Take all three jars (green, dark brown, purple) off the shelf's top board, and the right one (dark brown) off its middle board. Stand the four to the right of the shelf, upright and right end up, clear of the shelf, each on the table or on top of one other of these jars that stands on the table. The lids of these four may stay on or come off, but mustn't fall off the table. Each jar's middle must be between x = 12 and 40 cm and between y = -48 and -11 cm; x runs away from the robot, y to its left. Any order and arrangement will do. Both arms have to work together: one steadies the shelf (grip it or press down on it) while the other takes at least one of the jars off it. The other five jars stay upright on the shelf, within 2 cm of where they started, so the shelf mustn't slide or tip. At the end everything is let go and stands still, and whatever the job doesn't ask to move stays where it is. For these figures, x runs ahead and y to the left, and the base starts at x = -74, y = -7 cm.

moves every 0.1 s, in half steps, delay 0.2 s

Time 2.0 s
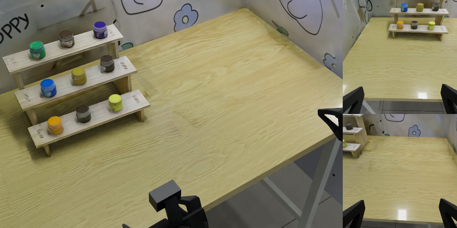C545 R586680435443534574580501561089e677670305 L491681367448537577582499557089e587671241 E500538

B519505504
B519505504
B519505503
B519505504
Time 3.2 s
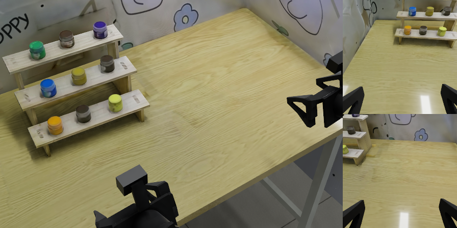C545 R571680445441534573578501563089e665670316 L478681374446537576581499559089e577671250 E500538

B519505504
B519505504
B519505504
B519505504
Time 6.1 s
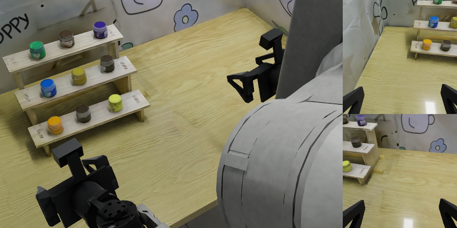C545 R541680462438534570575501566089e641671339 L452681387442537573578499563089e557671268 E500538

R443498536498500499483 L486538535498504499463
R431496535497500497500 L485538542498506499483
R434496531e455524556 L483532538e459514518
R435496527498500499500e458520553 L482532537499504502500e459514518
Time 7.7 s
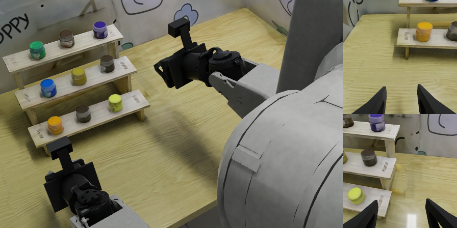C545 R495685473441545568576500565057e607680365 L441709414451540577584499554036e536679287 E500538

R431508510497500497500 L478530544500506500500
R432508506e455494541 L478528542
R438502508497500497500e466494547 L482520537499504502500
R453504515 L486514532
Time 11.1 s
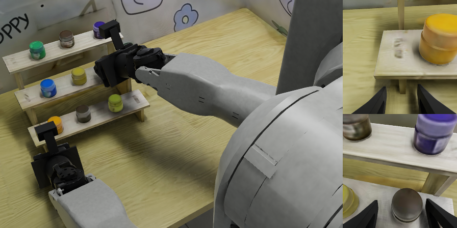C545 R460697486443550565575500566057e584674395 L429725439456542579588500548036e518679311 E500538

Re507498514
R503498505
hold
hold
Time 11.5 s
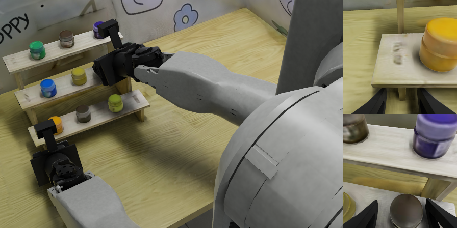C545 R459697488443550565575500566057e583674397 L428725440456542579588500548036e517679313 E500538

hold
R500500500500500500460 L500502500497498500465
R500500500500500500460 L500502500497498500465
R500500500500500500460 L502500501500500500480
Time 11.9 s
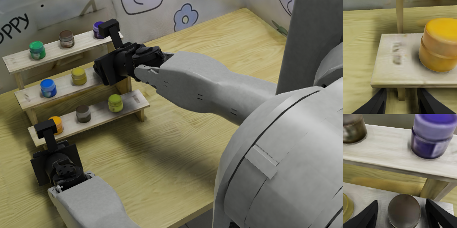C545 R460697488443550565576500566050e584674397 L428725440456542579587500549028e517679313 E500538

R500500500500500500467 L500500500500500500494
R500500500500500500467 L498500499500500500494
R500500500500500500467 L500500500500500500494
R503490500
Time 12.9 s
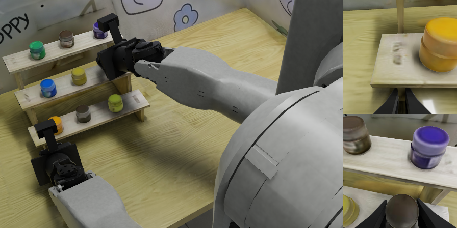C545 R460693488443549566575500566034e584674397 L428725440455542579587500549008e517679313 E500538

R507492495e512500510
R507498504
hold
hold
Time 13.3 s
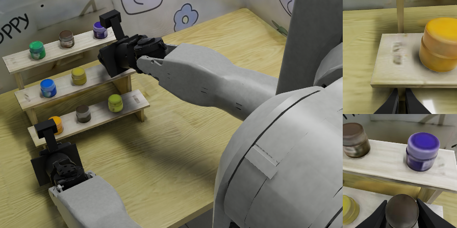C545 R461691488443550566576500565034e586674398 L428725440455542579587500549008e517679313 E500538

R500502497
R501502496
R500502497
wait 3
R522500505
R543500511
R563502522500504500490
R577514536500510497490
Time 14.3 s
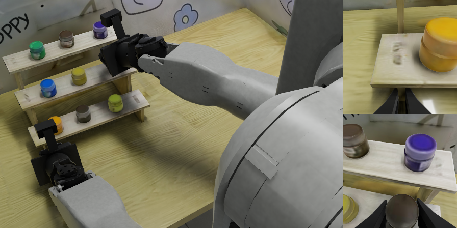C545 R462689488443550565575500566034e587674399 L428725440455542579587500549008e517679313 E500538

R568512534500508497490
R554512535500506500490
R553512545500508500490
R548514546500506500490
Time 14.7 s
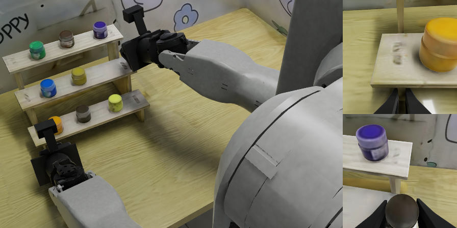C545 R475691494447550568579499562034e595675399 L428725440455542579587500549008e517679313 E500538

R541518553500506500490
R538524561500508500490
R532526558501508498490
R520524559502506501490
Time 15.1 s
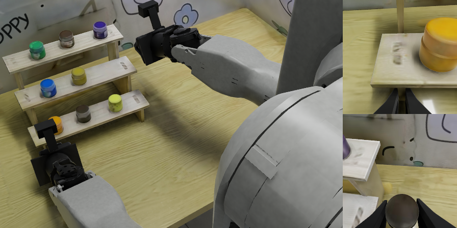C545 R483694503450550570581500558034e598675401 L428725440455542579587500549008e517679313 E500538

R515524565502508501490
R512520563502508501490
R508528562500508500490
R503538561500506500490
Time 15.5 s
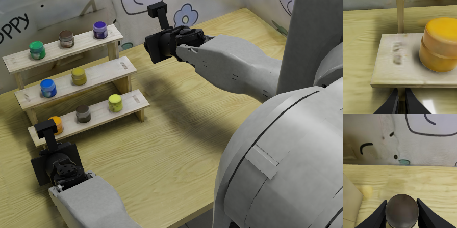C545 R488701514454551573584500554034e597674405 L428725440455542579587500549008e517679313 E500538

R502536557502506501490
R500538552502506501490
R497548547500506500490
R493546542
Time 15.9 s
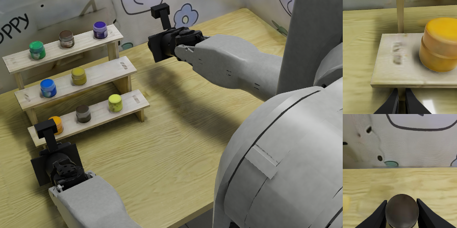C545 R490709525457551575587500550034e592671411 L428725440455542579587500549008e517679313 E500538

R493540530
R495532522
R496526515
R495520512
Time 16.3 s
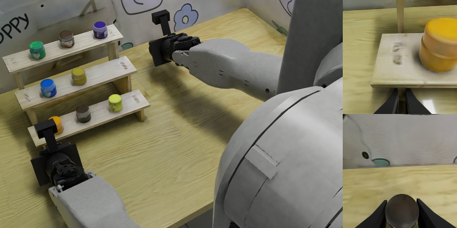C545 R490719532459551576588500548034e587668415 L428725440455542579587500549008e517679313 E500538

R495516509
R494506508
R495504506
R496506505
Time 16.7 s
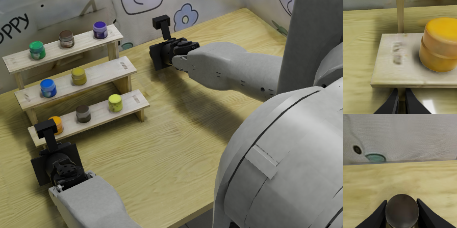C545 R490724534460551576588500547034e584666417 L428725440455542579587500549008e517679313 E500538

R496510505
R496510505
R495508503
R497504500
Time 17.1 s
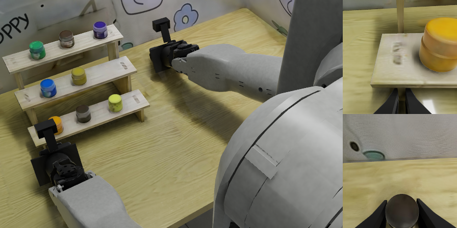C545 R490726535459551576588500547034e583666418 L428725440455542579587500549008e517679313 E500538

R498504499
hold
hold
R501504498
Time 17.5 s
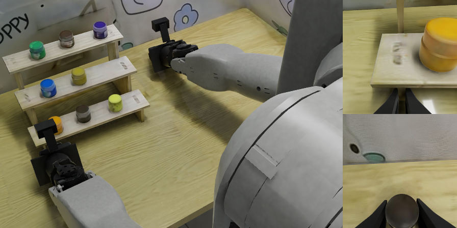C545 R489726535459550576588500547034e582665418 L428725440455542579587500549008e517679313 E500538

R501504498
R500504497
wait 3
R500500500500500500525
R500500500500502500525
R500500500500502500522
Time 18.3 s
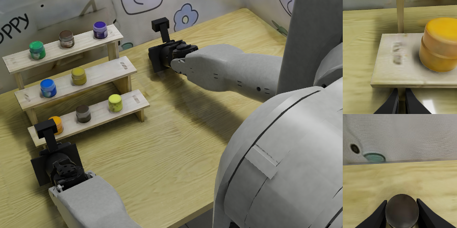C545 R489726535459550576588500547035e582665418 L428725440455542579587500549008e517679313 E500538

R497498500502500501505
hold
R503498503
R503498503
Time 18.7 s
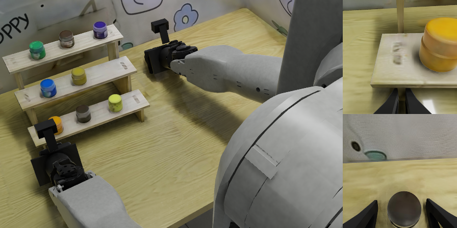C545 R489727535459550576588500547057e582666417 L428725440455542579587500549008e517679313 E500538

R505474494
R507450482
R509424468500496500500
R515418460498492499500
R515410452500486500500
R511404447500480500500
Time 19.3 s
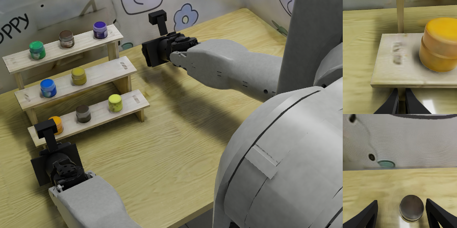C545 R487715529457550575587500550057e588669415 L428725440455542579587500549008e517679313 E500538

R499404439502478501500
R491404437502478501500
R473412427500478500500
R460418424500476500500
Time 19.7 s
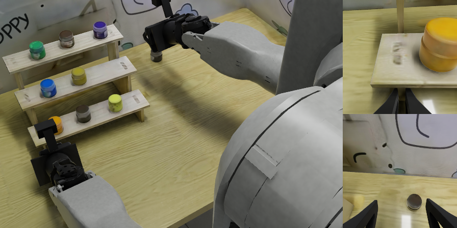C545 R489695520448550569580500560057e599672412 L428725440455542579587500549008e517679313 E500538

R452438433500480500500
R455456448500484500500
R457464461500486500500
R467470474502490501500
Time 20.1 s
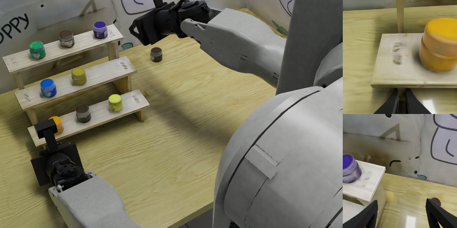C545 R480681505438550561570500572057e602672412 L428725440455542579587500549008e517679313 E500538

R466474481500492503500
R465484483499492502500
R463486482500492500500
R469488484
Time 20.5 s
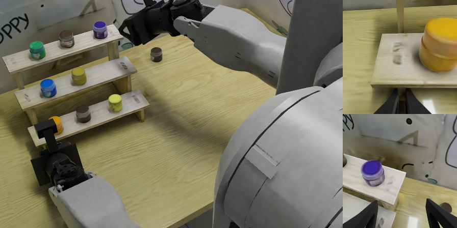C545 R474677500434550556565500576057e600671413 L428725440455542579587500549008e517679313 E500538

R478492489500496500500
R487496494e502492520
R488498498e503490521
R490496502
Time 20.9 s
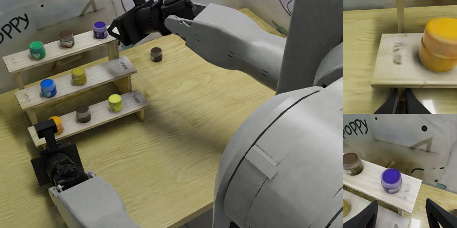C545 R468675496432550553562500579057e597671414 L428725440455542579587500549008e517679313 E500538

R490496505
R486496501
R484494500
R487494500
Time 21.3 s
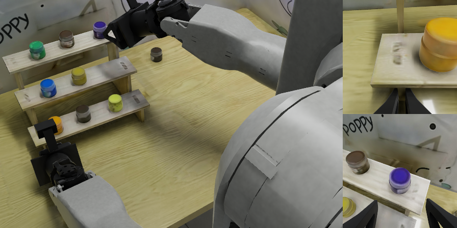C545 R466676495432551552561500579057e597670416 L428725440455542579587500549008e517679313 E500538

R492492501e501494514
R497496500e504494514
R500496503
R502498507
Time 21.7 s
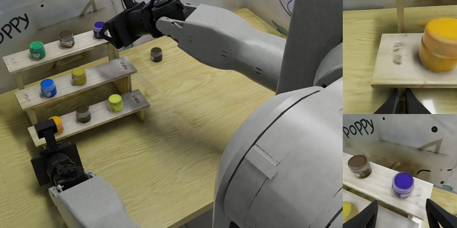C545 R463676494431550553561500579057e595669416 L428725440455542579587500549008e517679313 E500538

R503496505
hold
hold
hold
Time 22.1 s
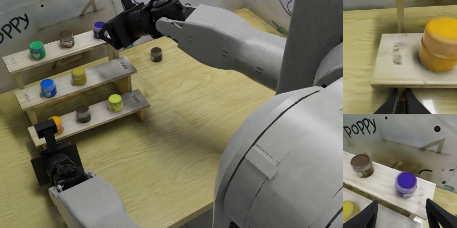C545 R463676494431550552561500579057e596669417 L428725440455542579587500549008e517679313 E500538

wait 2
R486508514
R476516525
R474516528
R476510519
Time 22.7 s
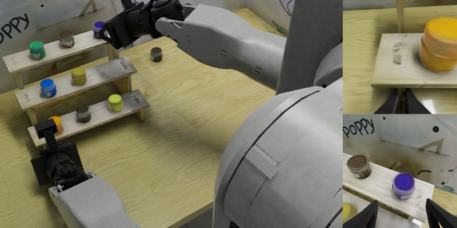C545 R463677496432550553561500579057e595668418 L428725440455542579587500549008e517679313 E500538

R479508509
R483508504
R486508507
R486508507e493490515
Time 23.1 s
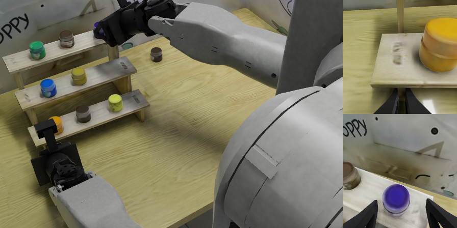C545 R460679501432550553562500579057e591666421 L428725440455542579587500549008e517679313 E500538

R486506507e493490515
R486504507
R492506509
R495502506
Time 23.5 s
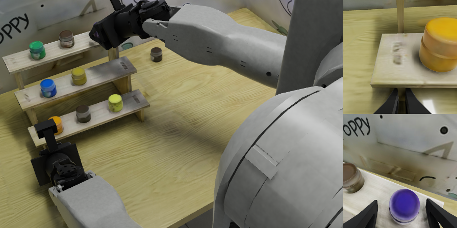C545 R456681501431550552561500580057e590665422 L428725440455542579587500549008e517679313 E500538

R497500500
hold
hold
hold
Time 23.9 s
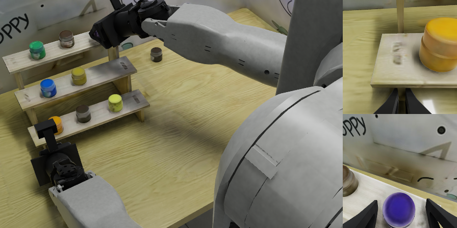C545 R456682502432550553561499579057e589665423 L428725440455542579587500549008e517679313 E500538

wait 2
R498500499500500500460
R498500499500500500460
R498500499500500500460
R498500499500500500467
R500500500500500500467
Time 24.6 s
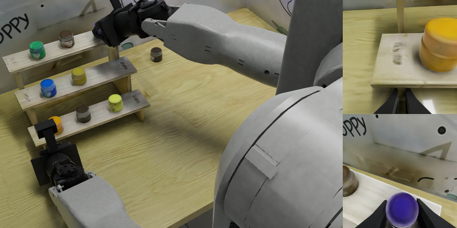C545 R456682502432550553561499579034e589665423 L428725440455542579587500549008e517679313 E500538

R500500500500500500467
R504474498
R511448496
R510456498
R504480501
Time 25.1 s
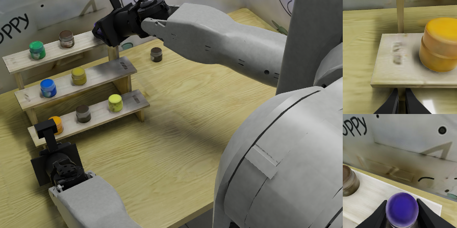C545 R456680502432551553561499579034e589665423 L428725440455542579587500549008e517679313 E500538

R506504502
R506506502
R506504502
R504504501
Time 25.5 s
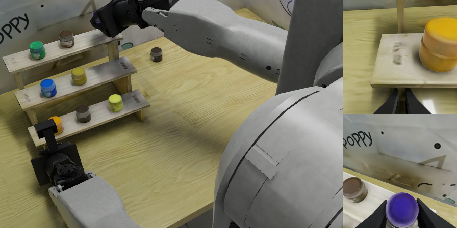C545 R456674501431549553561500580034e589664423 L428725440455542579587500549008e517679313 E500538

R504502501
hold
hold
hold
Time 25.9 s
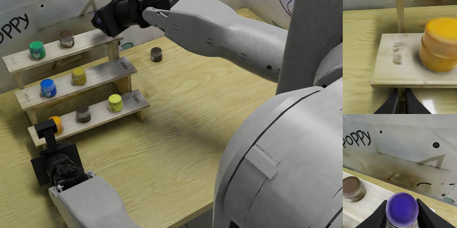C545 R456674502431549553561500579034e589664424 L428725440455542579587500549008e517679313 E500538

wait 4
R519500511
R538500520500502500490
R561506533500510500490
R568510537500514500490
R558512528498512499490
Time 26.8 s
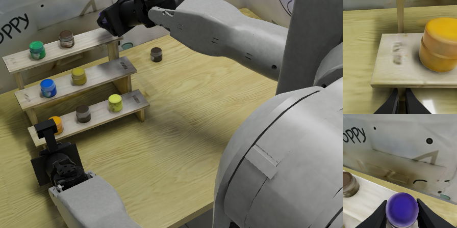C545 R461675504432550554562500578034e592665424 L428725440455542579587500549008e517679313 E500538

R553518524498512499490
R555522525500512500490
R553524524502512501490e535506496
R552536523500512500490
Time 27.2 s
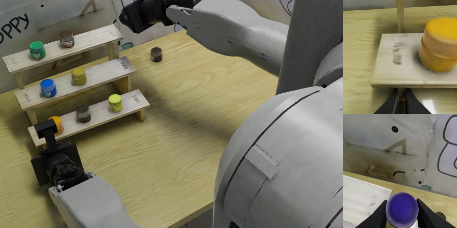C545 R474678511438551560569499572034e599667423 L428725440455542579587500549008e517679313 E500538

R553540530500514500490
R545540525502514501490
R537550518500514500490
R535562514500514500490
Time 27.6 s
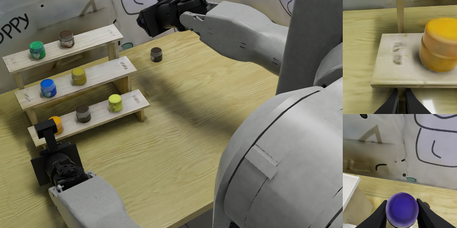C545 R484684517444550566576499565034e604668421 L428725440455542579587500549008e517679313 E500538

R528560511499512502490
R522564508499512502490
R521564510500514500490
R515560507500514500490
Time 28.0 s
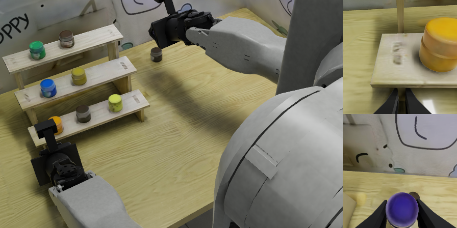C545 R491695520450551570582500558034e606670417 L428725440455542579587500549008e517679313 E500538

R509564502500510500490
R506568502500508500490
R507564504500508500490
R503534503
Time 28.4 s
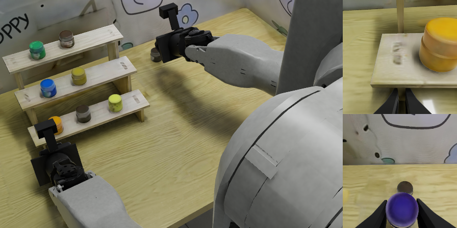C545 R495708522457551575586500550034e604671414 L428725440455542579587500549008e517679313 E500538

R497524500
R496524502
R495526503
R496524502
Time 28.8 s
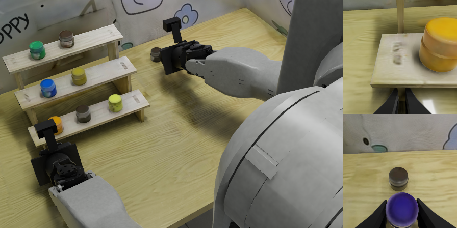C545 R497718522460551576588500547034e602672412 L428725440455542579587500549008e517679313 E500538

R492514501
R490502502
R489500504
R489502504
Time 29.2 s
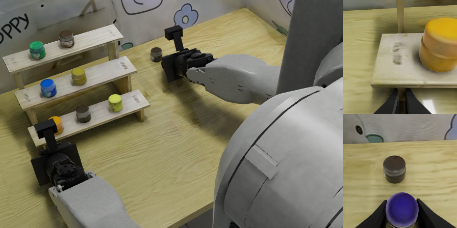C545 R499724522460552576589500547034e601672412 L428725440455542579587500549008e517679313 E500538

R490506502
R492506501
R492504501
R493504499e488502492
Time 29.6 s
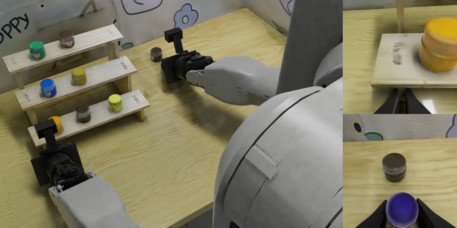C545 R498726523460551576589500546034e600672412 L428725440455542579587500549008e517679313 E500538

R493502499e488502492
R490502494
R493498496
R496500499
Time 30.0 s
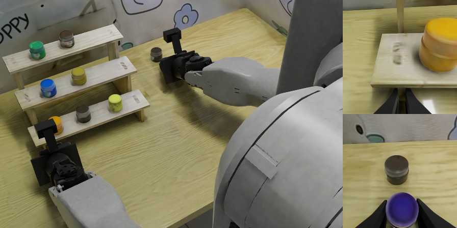C545 R497726523460550577588500547034e598672412 L428725440455542579587500549008e517679313 E500538

R496498499
R496498499
hold
R498500499500498500525
R498500499500500500525
R502500501500500500522
R500500500500500500505
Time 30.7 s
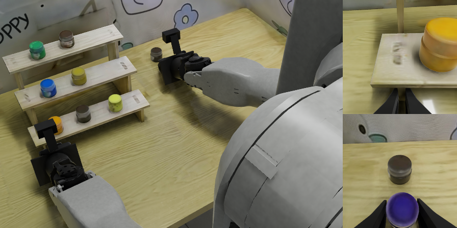C545 R496726523459550576588500548044e598672412 L428725440455542579587500549008e517679313 E500538

R502500501
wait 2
R504476493
R506450487
R501416477
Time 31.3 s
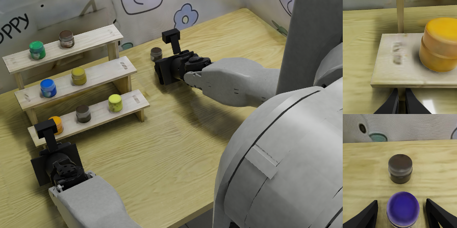C545 R496726522459551576588500548057e599672411 L428725440455542579587500549008e517679313 E500538

R506406474502498501500
R499400467502490501500
R490400463502484501500
R480402462502484501500
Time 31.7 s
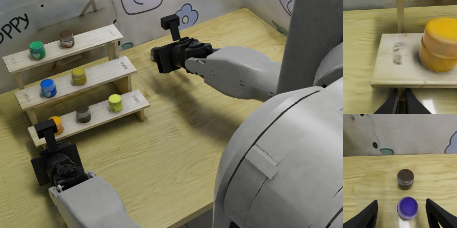C545 R496710517457551575587500550057e604673409 L428725440455542579587500549008e517679313 E500538

R470404458500484500500
R455412454499482502500
R441416452500482503500e479498503
R425424452502482501500e462494507
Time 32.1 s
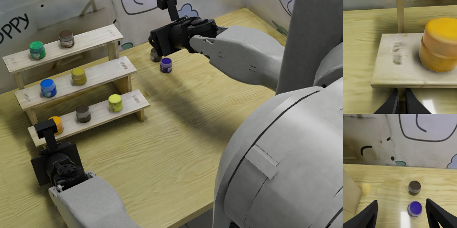C545 R492692510450551570581499558057e608673410 L428725440455542579587500549008e517679313 E500538

R414428450503484503500
R414444456502484504500
R426458466500486503500
R437470472502490501500
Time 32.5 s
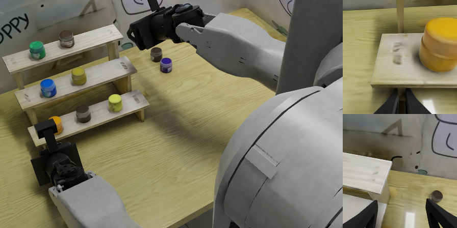C545 R478679499442551563573500568057e602672412 L428725440455542579587500549008e517679313 E500538

R436480477502490501500
R431486476500488500500e464482524
R428486473500488500500e462480526
R458482491500494503500
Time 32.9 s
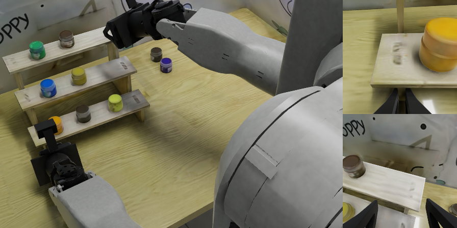C545 R465675493436551558567500574057e595670414 L428725440455542579587500549008e517679313 E500538

R465488494500496503500
R464498493502496501500
R465502491500496500500
R464494487
